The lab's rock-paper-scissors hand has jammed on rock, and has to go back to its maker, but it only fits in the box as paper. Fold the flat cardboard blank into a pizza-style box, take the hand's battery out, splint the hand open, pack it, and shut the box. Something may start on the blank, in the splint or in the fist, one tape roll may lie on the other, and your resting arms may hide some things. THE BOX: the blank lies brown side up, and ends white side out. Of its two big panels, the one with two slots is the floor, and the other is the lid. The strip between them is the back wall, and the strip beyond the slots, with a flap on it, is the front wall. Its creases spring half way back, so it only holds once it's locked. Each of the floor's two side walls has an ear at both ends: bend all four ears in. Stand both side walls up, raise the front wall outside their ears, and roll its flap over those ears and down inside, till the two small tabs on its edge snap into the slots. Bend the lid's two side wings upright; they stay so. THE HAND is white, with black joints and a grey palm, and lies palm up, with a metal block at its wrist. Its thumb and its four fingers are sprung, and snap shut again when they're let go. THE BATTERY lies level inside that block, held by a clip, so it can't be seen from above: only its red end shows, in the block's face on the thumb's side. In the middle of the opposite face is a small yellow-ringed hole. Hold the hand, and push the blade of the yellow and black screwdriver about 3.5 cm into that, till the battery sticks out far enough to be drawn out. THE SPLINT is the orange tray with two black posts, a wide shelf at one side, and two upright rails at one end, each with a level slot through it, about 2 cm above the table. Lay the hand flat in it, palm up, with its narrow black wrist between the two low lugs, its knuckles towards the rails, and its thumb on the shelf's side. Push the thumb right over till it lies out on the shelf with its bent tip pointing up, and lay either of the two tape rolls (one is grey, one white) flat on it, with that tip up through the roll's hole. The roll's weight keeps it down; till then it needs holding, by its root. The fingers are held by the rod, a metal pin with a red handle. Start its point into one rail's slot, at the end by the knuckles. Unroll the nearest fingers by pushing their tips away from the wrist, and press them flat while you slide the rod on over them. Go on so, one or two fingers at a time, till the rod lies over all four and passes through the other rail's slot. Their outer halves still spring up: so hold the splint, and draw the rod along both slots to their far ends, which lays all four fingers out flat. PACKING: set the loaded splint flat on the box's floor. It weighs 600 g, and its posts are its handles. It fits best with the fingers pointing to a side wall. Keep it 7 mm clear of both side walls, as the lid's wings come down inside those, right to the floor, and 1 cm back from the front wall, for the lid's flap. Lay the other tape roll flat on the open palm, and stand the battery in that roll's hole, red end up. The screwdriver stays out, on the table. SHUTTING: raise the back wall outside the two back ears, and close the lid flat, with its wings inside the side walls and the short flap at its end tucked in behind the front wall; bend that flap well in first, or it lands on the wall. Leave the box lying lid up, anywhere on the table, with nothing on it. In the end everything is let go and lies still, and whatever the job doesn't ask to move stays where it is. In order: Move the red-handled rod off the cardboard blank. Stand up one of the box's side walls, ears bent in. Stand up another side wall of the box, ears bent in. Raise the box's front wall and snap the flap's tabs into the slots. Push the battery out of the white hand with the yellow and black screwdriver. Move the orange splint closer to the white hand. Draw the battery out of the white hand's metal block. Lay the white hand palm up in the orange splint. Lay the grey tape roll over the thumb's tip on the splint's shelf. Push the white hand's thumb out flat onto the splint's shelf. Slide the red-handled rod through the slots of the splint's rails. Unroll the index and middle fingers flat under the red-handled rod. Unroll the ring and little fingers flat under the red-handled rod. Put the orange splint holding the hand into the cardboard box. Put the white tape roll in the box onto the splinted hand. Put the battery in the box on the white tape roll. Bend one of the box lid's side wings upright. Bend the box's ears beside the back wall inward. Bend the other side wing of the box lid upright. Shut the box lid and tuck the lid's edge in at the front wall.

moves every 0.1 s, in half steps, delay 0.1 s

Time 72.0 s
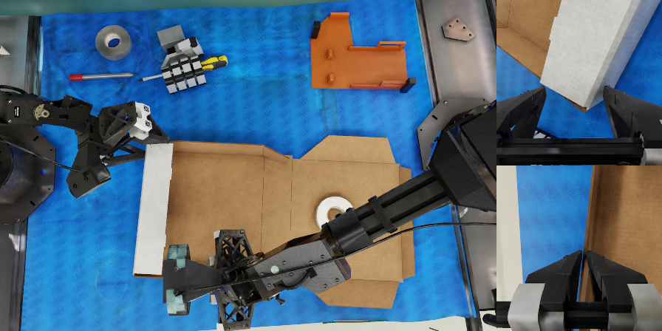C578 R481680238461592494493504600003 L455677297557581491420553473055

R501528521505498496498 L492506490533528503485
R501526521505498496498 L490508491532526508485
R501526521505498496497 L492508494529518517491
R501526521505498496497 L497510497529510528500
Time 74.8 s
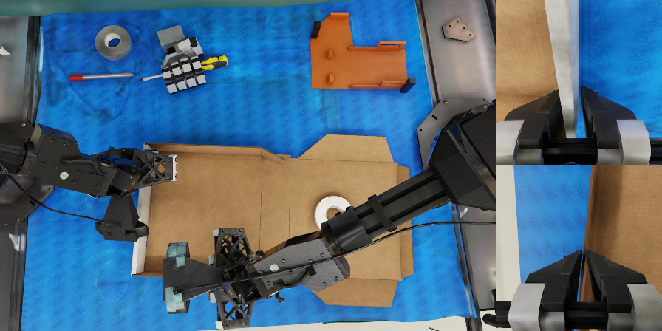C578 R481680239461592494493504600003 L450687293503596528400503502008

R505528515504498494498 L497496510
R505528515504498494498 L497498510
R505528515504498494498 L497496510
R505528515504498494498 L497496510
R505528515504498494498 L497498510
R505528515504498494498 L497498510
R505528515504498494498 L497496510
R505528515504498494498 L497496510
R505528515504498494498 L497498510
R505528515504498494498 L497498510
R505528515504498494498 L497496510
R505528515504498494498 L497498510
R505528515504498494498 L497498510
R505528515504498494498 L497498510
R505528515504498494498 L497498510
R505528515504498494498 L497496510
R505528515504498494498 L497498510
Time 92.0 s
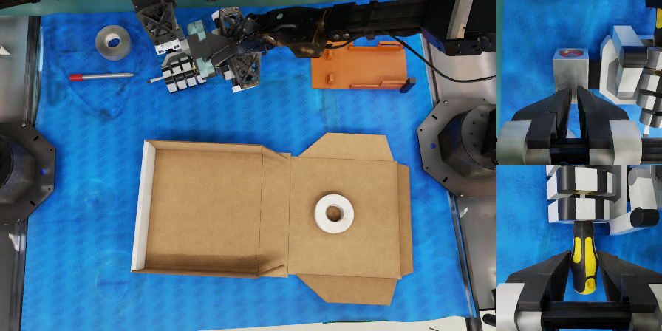C578 R480687347450584520471462588025 L456683356507600498533496406000

R531488515 L476538485491500512500
R545490520503500497490 L476538485491500512500
R550490522 L476536487491500510500
R553490524499502498490 L476536487491500510500
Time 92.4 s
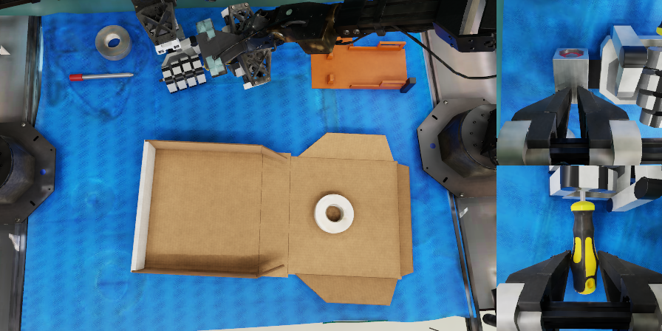C578 R486687349454586521469462587026 L456683356507600498533496406000

R552488522497502499490 L476536487493500511500
R555490523488502496490 L474538488491500512500
R559494522478502493490 L476538485491500512500
R561494523469504492490 L476538487491500512500
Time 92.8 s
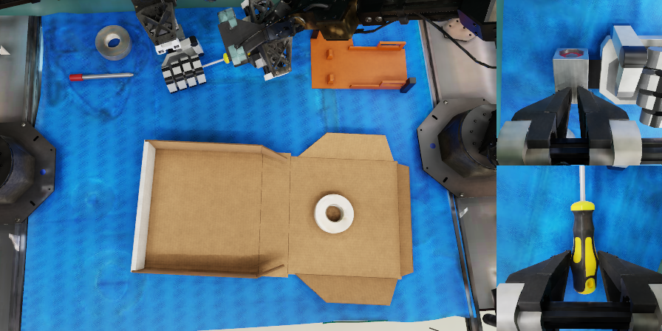C578 R496687352457588518467466588026 L456683356507600498533496406000

R562496520464504489490 L476536487491500510500
R560498519464504489490 L476526487491500510500
R548496515469502492490 L476518487493500511500
R535492515475502494490 L474514488491500512500
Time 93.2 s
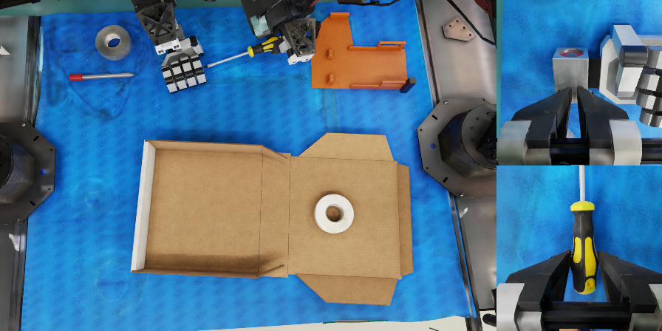C578 R509688356464593500467487594026 L456683356506600497533495406000

R513492508485500499490 L480516490493500509500
R499494504494500500490 L485506493494500506500
R490498501 L486498496496500506500
R487498500 L489490500
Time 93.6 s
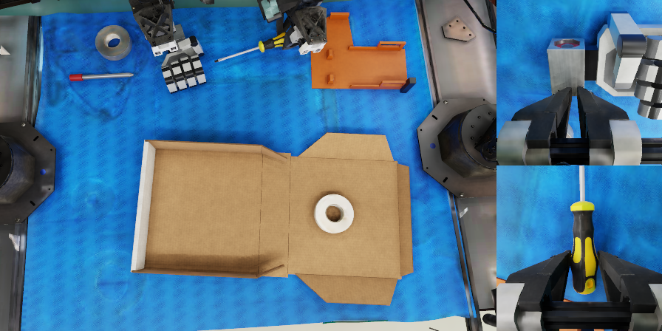C578 R514687358466594493468496595026 L454683355502600494533494406000

R489500500 L492492501
R489500500 L494488502
R489500500 L495486504
R489500500 L495484504
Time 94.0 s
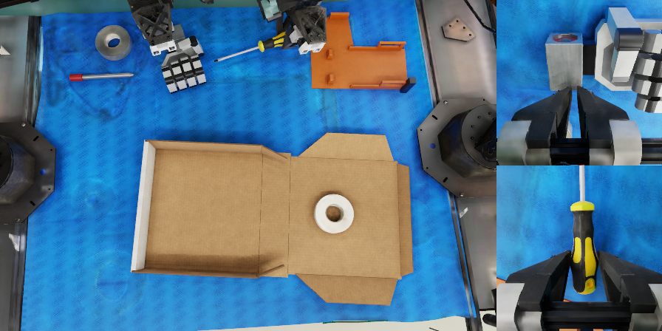C578 R513687358466594493468496595026 L453681354501600493533493406000

R489500500 L497482503
R493502498 L495486504
R495502498 L495490504500500500540
R497502497 L495496504500500500540
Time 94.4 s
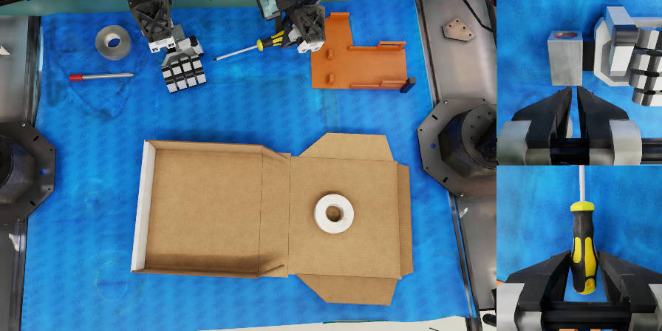C578 R513686358466594493468495594026 L453679354501600493533493406005

R497502497 L495498504500500500536
R497502497 L495500504500500500516
R497502497 L494500502
R497502497 L494500502
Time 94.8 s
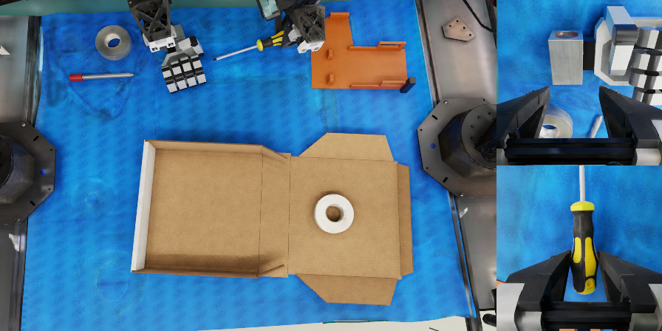C578 R513686358466594493468495594026 L453678354501600493533493406046

R497502497 L494500502
R497502497 L494500502
L494500502
L497500503
L496502501
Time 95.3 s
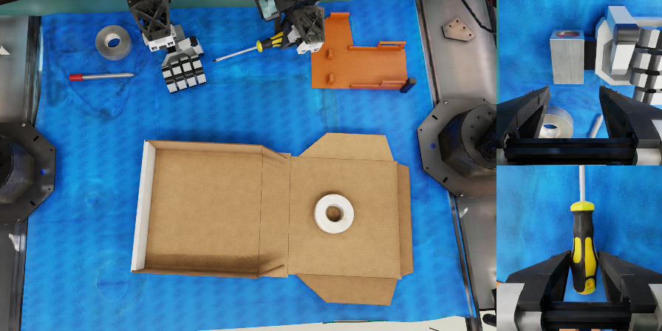C578 R512687358466594492467496594026 L453678355502600493533493406046

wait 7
L498506501
L499510504502500499500
L500516506504500499500
L497520503
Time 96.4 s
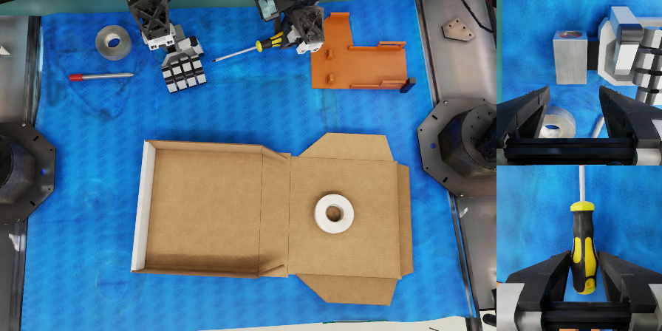C578 R512687358466594492467496594026 L453678355502600494533494406046

L496528501
L496532499
L494534496
L492530496
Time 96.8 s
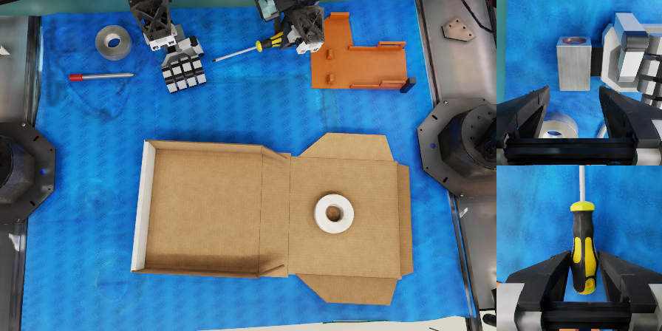C578 R512687358466594492467496594026 L454680356504600496533495406046

L492530494
L492532494
L492528496
L494528494
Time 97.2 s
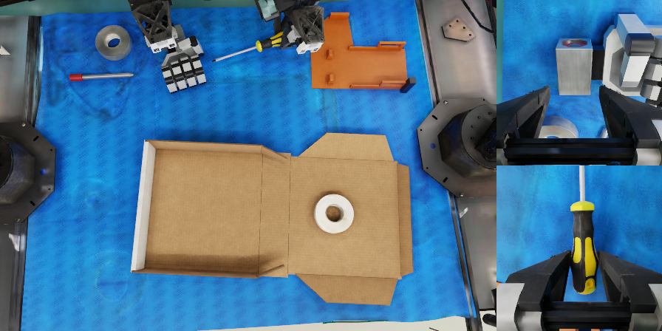C578 R512687358466594492467496594025 L454682356504600496533495406046

L494528494
L494524494
L494522494
L494520494
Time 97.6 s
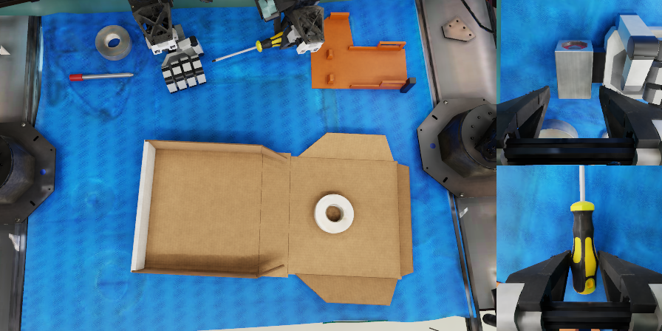C578 R512687358466594492467496594025 L454684356504600496533495406046

L494518496
L494512496
L496510495
L496512495
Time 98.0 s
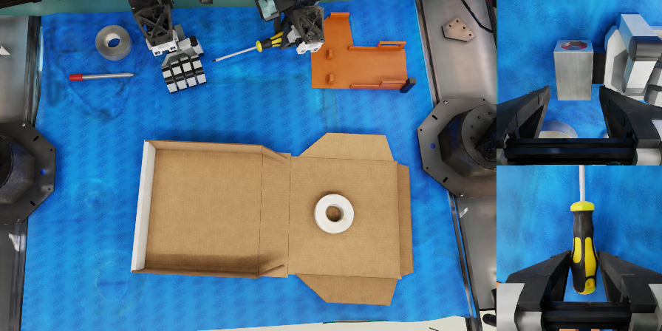C578 R512687358466594492467496594025 L453685356503600496533495406046

L497510497
L497510497
L497508497
L497506497
L497506497
L497506497
L497506497
L497506497
L497506497
L497506497
L499506498
L499506498
L497506499
L497506499
L497506499
L499504498
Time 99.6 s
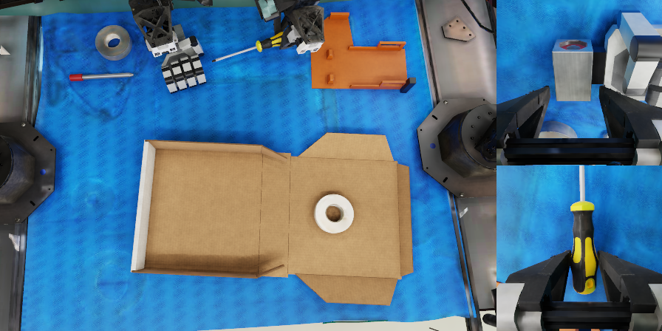C578 R512687358466594492467496594025 L453686356503600495533495406046

hold
hold
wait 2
L499500498502500499460
L499500498502500499460
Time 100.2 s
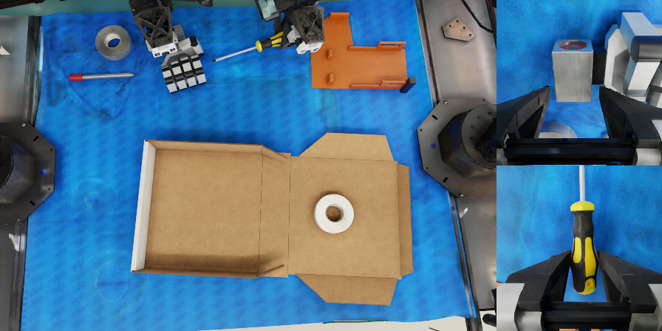C578 R512687358466594492467496594025 L453686356502600495533495406040

L500500500500500500467
L500498500500500500467
L501500497500500500467
hold
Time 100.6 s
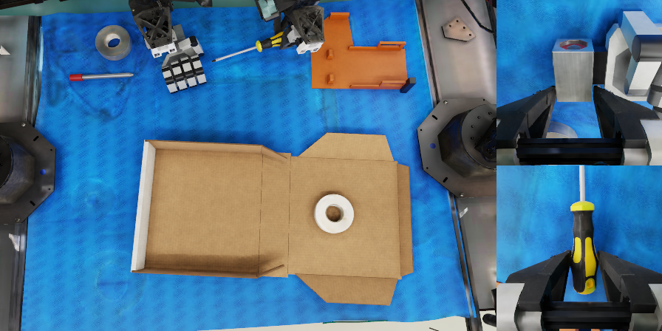C578 R512687358466594492467496594025 L453686356502600495533495406034

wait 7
R508498482500506500490 L500490500
R517498464500512500490 L500484500
R523496445500514500490 L500478500
R523492441500514500490 L501470502
R525492440501514502490 L504466501
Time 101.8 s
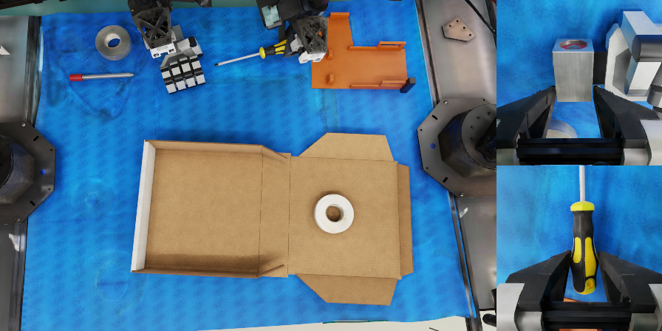C578 R515687353465594495475496597025 L452686355501600494533494406034

R528494441502514499490 L506462500504498494490
R529496443502516499490 L507464489504484494490
R528496441502514499490 L503468473504474494490
R529498443502514499490 L499476456503466497490
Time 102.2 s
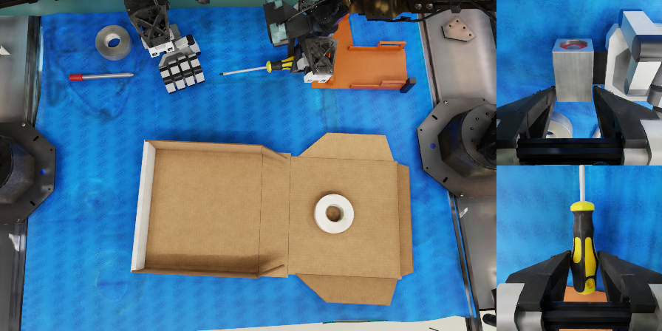C578 R519686344465594498485496599025 L451684354501600494540494408034

R529498443502514499490 L502480446504464494490
R523500462500508500490 L503480444504462494490
R514502480 L502484446504460494490
R508504493 L504484456503460497490
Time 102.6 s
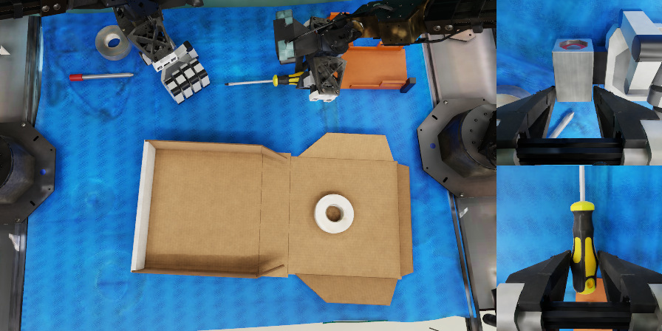C578 R522685336464593501492496600025 L450683344502600495562495422034

R508504497 L507484466503460497490
R508504497 L511486477503460497490
R508504497 L514486486502460495490
R508504497 L516486492502460495490
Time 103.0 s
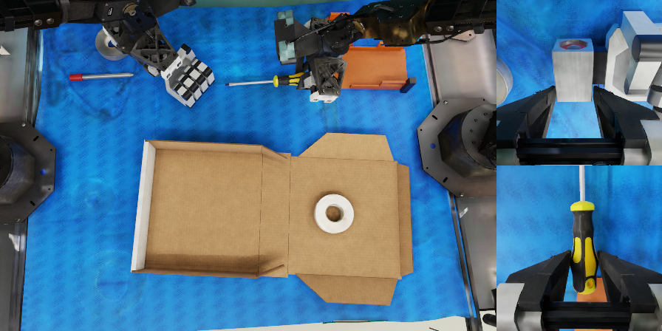C578 R522685336464593501493496600025 L450683338502600496581496442034

R508502497 L517486494502458495490
R508502497 L517484494505460496490
R506502498 L519486493503460497490
R504502499 L520484495505460496490
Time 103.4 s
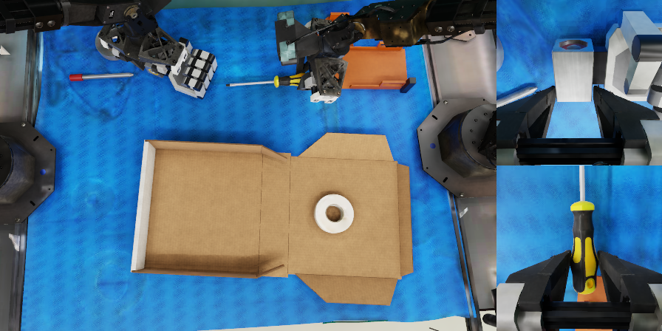C578 R522685336464593501493496600025 L452683337503600498595496468034

R504502499 L520486495503460497490
R504502499 L520486495502460495490
R504502499 L521486495502460495490
R504502499 L522486496505460496490
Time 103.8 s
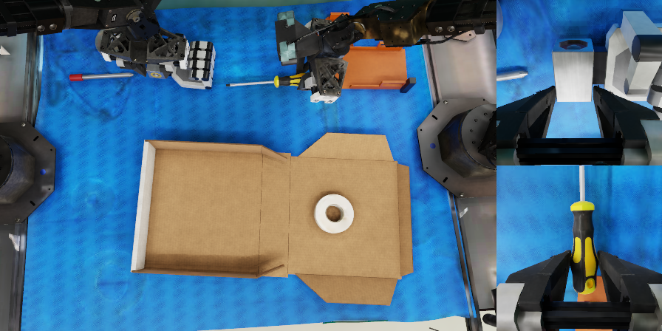C578 R522685336464593501493496600025 L453683335503600499600497495034

R504502499 L522486496505460496490
L523486498505462496490
L521486499503462497490
L523486500502460495490
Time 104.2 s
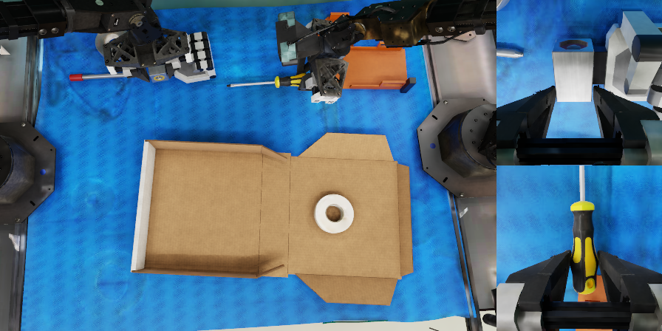C578 R522686336464593501493496600025 L455683334503600500597497523034

L521486499503460497490
L525486498503460497490
L527488497505462496490
L527490497503462497490
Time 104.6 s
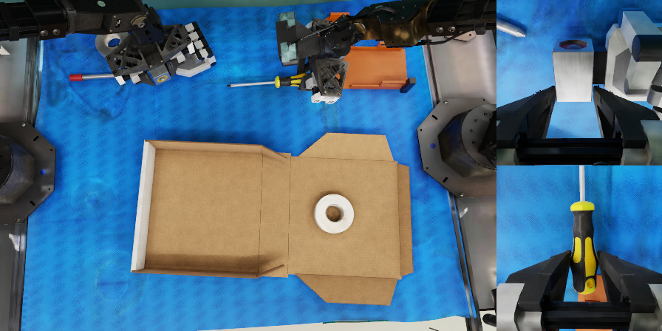C578 R523686336464593501493496600025 L457682334503600502587497550034

L529490498503460497490
L531492497503460497490
L530494496503460497490
L532494495502462499490
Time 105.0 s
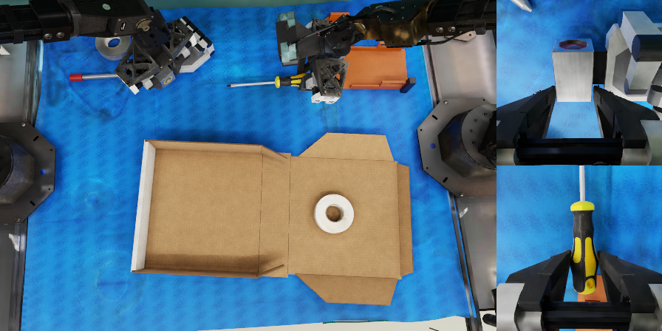C578 R523686336464593501492496600025 L461682333503600503569496572034

L532494495502462499490
L532494495502462499490
L530494496503460497490
R491502499 L530494496503462497490
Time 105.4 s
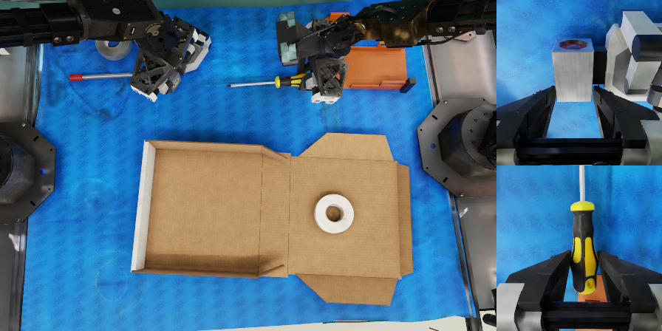C578 R523686336464593501492496600025 L465682332501600504547496588034

R483504500 L530494496502462499490
R475504501 L530492496502462499490
R469504503 L530494494502460499490
R466504506 L530494494502460499490
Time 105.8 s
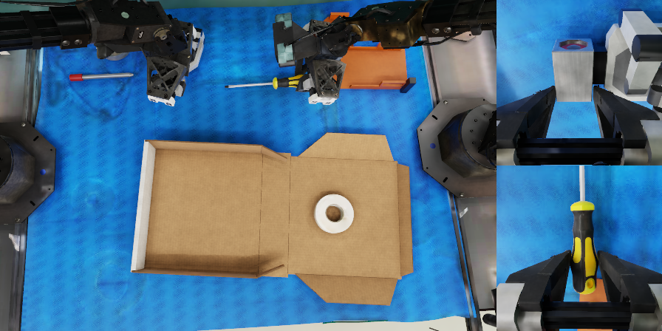C578 R521686335465594501493496600025 L468682331500600504520496598034

R468504505 L528494494502464499490
R476504504 L522494496502478499490
R477502502 L516496498502488499490
R475504502 L515496501502490499490
